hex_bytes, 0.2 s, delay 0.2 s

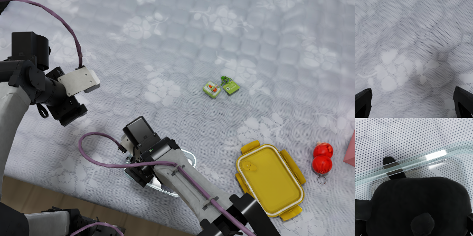R -89 763 179, -26 95 16, 62 4 78, 73. L -268 628 310, 9 95 30, 56 20 -81, 78. Camera 806, 0 92 38, 100 0 0

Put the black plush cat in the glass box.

7FE7FF8067F480E7FC3AA8008008008008008001E6
